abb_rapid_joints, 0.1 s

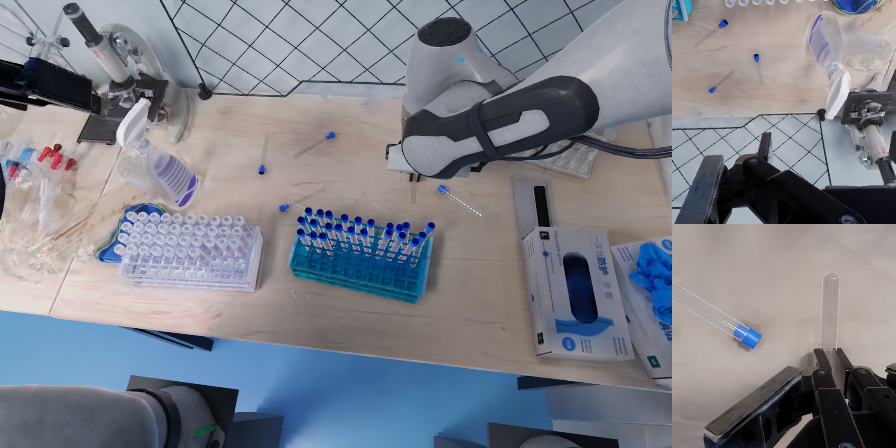R joints -12 36 35 -118 -35 143 48, 528 -75 20, -1 -2 -100, 1 100 -2, 11. L joints 5 -63 7 -160 2 125 9, 344 367 397, 47 0 -88, 0 100 0, 88. Camera 73 -2 718, 42 10 -90, 12 -99 -6
T_ROB_R: MoveAbsJ [-11.6,35.6,34.8,-118.1,-35.0,142.5,47.9], vmax, fine, tool0;
T_ROB_R: g_MoveTo 10.5;
T_ROB_L: MoveAbsJ [5.2,-63.1,6.8,-159.7,1.7,125.2,9.0], vmax, fine, tool0;
T_ROB_L: g_MoveTo 88.0;

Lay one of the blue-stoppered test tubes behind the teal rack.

T_ROB_R: MoveAbsJ [-11.9,36.2,34.9,-118.0,-35.7,144.1,47.3], vmax, fine, tool0;
T_ROB_R: g_MoveTo 0.0;
